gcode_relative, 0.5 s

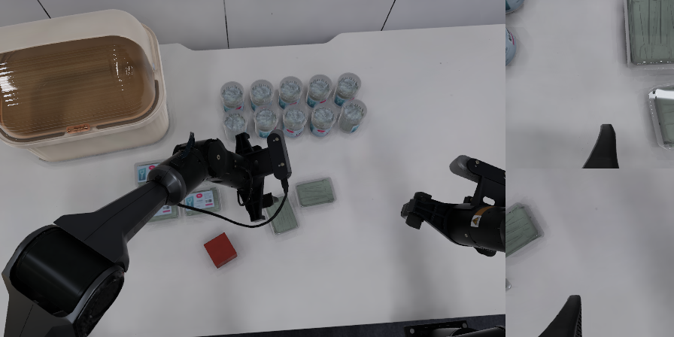R 204 -289 189, 28 6 -96, -40 -90 -18, 97. L 326 -24 97, 8 -49 -87, -99 -9 -4, 66. Camera 85 28 845, 34 -3 -94, -9 -100 0

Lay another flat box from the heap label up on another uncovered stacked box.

T1 G91 G1 X0.0 Y0.0 Z0.0 A0.0 B0.0 C0.0 S96.4
T2 G91 G1 X-4.4 Y-44.7 Z-4.0 A-3.1 B1.2 C-0.8 S65.3
